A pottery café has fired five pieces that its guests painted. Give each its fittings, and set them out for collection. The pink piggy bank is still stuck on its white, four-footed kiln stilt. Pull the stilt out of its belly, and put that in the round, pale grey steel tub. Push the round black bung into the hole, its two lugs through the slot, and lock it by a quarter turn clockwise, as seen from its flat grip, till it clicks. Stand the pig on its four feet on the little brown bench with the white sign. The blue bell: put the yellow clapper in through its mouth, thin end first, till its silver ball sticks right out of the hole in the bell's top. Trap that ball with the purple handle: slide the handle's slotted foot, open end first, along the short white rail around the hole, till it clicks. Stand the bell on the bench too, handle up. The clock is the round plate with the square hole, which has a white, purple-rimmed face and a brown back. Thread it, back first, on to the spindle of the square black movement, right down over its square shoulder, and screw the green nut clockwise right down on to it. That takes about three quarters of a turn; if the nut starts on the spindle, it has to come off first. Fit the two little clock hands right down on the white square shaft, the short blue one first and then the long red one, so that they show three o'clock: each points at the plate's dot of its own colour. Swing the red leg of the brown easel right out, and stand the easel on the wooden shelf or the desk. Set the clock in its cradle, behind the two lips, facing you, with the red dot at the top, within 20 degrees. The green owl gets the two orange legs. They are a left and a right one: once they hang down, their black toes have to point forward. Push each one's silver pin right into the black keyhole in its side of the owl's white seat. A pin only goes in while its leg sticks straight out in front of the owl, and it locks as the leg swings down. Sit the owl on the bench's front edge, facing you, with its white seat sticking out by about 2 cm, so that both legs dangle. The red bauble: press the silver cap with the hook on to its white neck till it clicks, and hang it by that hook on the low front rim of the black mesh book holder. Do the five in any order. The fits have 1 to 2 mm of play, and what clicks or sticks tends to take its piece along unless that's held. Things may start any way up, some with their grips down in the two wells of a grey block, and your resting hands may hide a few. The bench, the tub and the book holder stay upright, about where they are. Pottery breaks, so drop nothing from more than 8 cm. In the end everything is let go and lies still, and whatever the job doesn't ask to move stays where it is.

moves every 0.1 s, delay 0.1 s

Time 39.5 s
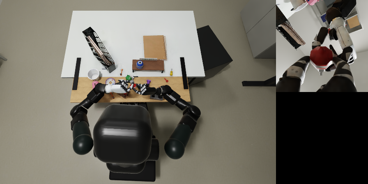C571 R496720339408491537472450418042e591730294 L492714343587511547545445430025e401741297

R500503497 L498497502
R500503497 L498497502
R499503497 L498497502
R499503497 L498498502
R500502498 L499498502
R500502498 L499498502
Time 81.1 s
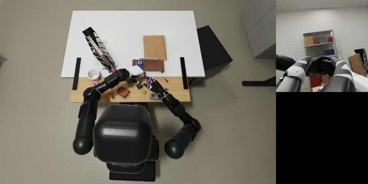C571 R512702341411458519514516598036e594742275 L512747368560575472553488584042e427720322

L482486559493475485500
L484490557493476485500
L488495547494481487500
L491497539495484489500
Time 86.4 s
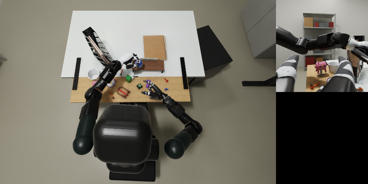C571 R510723339403481517518498598068e596743271 L500733393592539498506491599021e427724320

R495547496505502485500 L462496445501504482490
R491537497503501489500 L469495442502505480490e467545448
R487518501502501495500 L478500439501505479490e479546444
R484504502 L485504437500505479490
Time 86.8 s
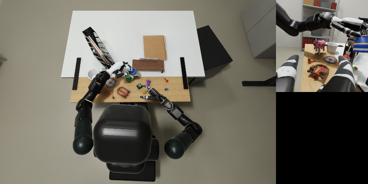C571 R508740338402500519518487597068e596744269 L487729373599514491510488599021e410739304

R488499501 L496508438500505479490
R494499500 L503510440500505479490
R498499501 L511512449499505483490
L514512457499504486490
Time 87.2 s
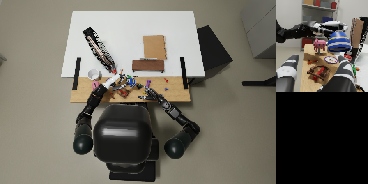C571 R505741338402499519519488597068e594745270 L485732348597485483515484598021e408754284

L513509472499503490490
L512507481499502493490
L507503491500501496490
L503499497
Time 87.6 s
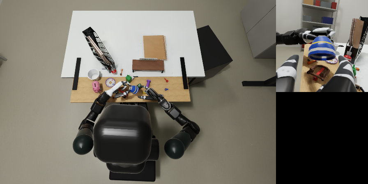C571 R505741338402500519519488597068e593745270 L489735340595475480516484597021e412759275

L501498499
L501497499
L501497500
L501498500
L501498499
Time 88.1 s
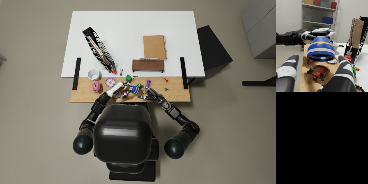C571 R505741338402500519519488597068e593746270 L489735340595475480516484597021e412759275

hold
hold
R494501501501499502500
R489502502502498503500
R487502501502497504500
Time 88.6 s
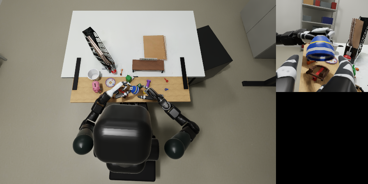C571 R504742339402498519519486597068e592746270 L489735340595475480516483597021e412759275

R488501500502497503500
R490501500
R490500500
R491500501
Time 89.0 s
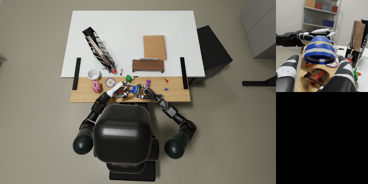C571 R500742340402495517517485597068e589748272 L489735340595475480516483597021e412759275

R492500500
R494500500
R496501500500500500460
R498501500500501500460
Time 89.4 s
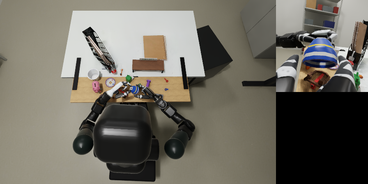C571 R498741340401495516517484597064e587748273 L490735340595475480516483597021e412759275

R499501499499500500460
R499501499499500500460
R499502500499500500460
R500502500
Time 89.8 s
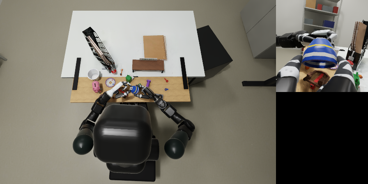C571 R498742340401495516517484597060e587749273 L489735340595475480516483597021e412759275

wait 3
L500500500500500500540
L500500500500500500540
L500500500500500500529
L500500500500500500512
L500500500500500500506
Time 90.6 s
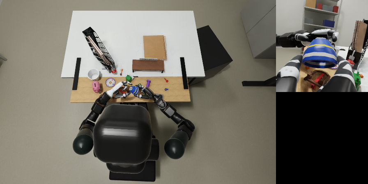C571 R497742340401496516517485597060e587749273 L489735340595475480516483597053e412759275

hold
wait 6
L499480503
L498461505
L493456510495494495522
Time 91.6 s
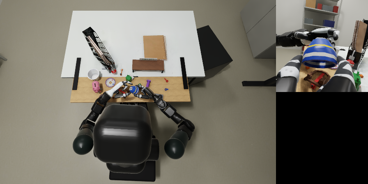C571 R497742340401495516517485597060e587749273 L490729340595474481516486598054e413759275

L485461516489487491522
R513492503508505497490 L482499517485484489511
R527483507516510494490 L483533515485484489500
R529481510523513491490 L487554512485487492500
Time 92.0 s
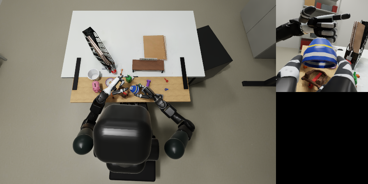C571 R501739342403497522522475594060e588748273 L484724348592461505495501600073e416760273

R525485509525515489490 L490558508487490494500
R513488508525515489490 L498546505491493497500
R505491508525515490490 L504537504493496498500
R495496509525514491490 L510515503497499499500
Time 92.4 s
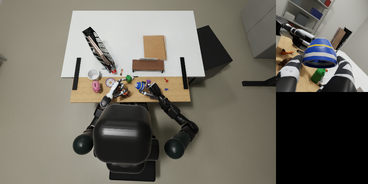C571 R509734346410502543533438571060e590747271 L482742350589458519486514598073e421764265

R488500509525514491490 L513500504
R480503509523513491490 L508496503
R475502509522512493490 L504496502
R472503507519510495490e462516505
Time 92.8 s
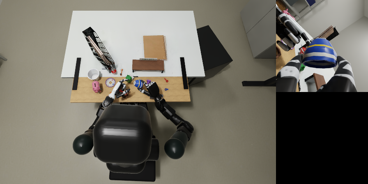C571 R505734350419498558532415542060e584751271 L486742351589458519486515598073e424765264

R471503506516508496490e462514505
R474503504510506498490
R479503503506504499490
R487500501504501500490
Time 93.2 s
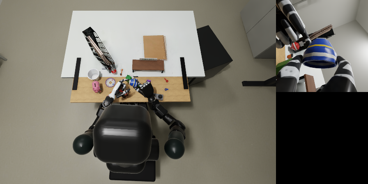C571 R496737352426492567529407521060e572756273 L486742351589458519486515598073e424765265

R494498500
R498497500
R499498500
hold
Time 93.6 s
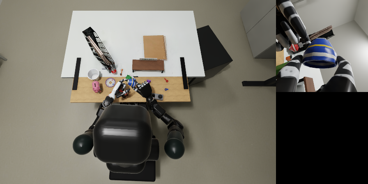C571 R494737353426491567529407520060e570756274 L486742351589458519486515598073e424765265

hold
hold
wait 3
L506498502500502502500
L511496504500504504500
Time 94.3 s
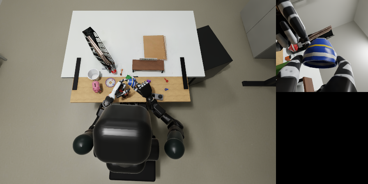C571 R494736353426491567529406519060e570756274 L486742352589459519486515598073e424764266

L512494505500505504500
L508494503501503503500
L506495502
L506497501
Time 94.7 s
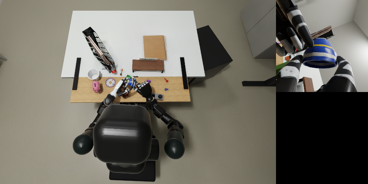C571 R494736353426491567529406519060e570756274 L490741353591462516489514598073e425764269

L506497502
L506496502
L506496501
L506497501
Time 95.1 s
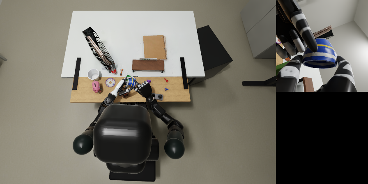C571 R494736353426491567529406519060e570756274 L492739353591463515489514598073e426763271

L503498500500500499460
L501499500500500499460
L500500500499500500460
L499500501499500500460
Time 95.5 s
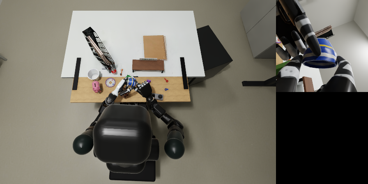C571 R494736353426491567529406519060e570756274 L493739353591462515490514598061e427763271

L499500501500500500460
hold
hold
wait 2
R500500499499500500529
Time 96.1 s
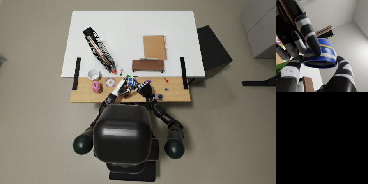C571 R495736353426491567529406519060e570756274 L493739353591462515490514598061e427763271

R500500499499500500529
R500502500499500500521
R500501500500500500506
hold
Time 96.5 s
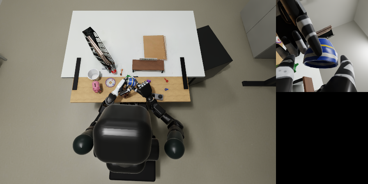C571 R494736353426491567529406519077e570756274 L494738353591462515490514598061e427763271

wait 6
R504492483499500499500
R509485465499499497500
R531490475500491486500
R554501498499486475500e578456509
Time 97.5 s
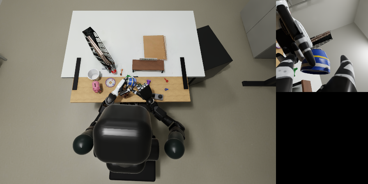C571 R494732344423493563526406521077e575754272 L494738353591462515490514598061e427763271

R565508518501487466500e580439522
R561511522503489462500
R555512524504491461463
R550509525505493462463
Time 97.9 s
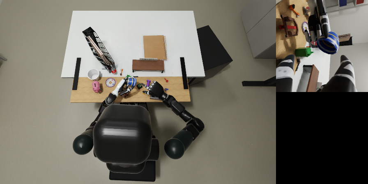C571 R513738345416530546479405525070e600736276 L494738353591462515490514598061e427763271

R544506525506496462486
R538506525508498462500e519438526
R530507523509499464500e511445526
R526502525511501464500
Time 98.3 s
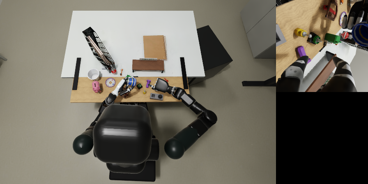C571 R529750351445573540428434520045e609714286 L494738353591462515490514598061e427763271

R517502524512503466500
R508508519511503467500
R501513516511504470500e479485530
R493514514511504472500e471492533
